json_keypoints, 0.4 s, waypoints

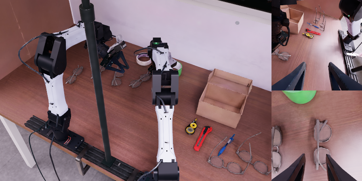R 482 4 90, 31 -5 -95, -23 -97 -3, 36. L 300 106 257, -1 -89 -45, -96 -12 27, 40. Camera -430 -374 1021, 60 35 -72, 50 -87 0
{"right": {"points": [444.3, 9.7, 203.4, 488.3, 31.6, 90.3, 475.5, -23.4, 88.8]}, "left": {"points": [301.1, 213.2, 310.9, 271.0, 102.4, 264.8, 328.3, 109.7, 248.9]}}

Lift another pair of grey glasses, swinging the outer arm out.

{"right": {"points": [469.1, -0.8, 141.7, 513.7, 15.4, 28.0, 499.7, -38.7, 28.6]}, "left": {"points": [301.1, 213.3, 310.7, 271.1, 102.4, 264.9, 328.1, 109.5, 249.1]}}
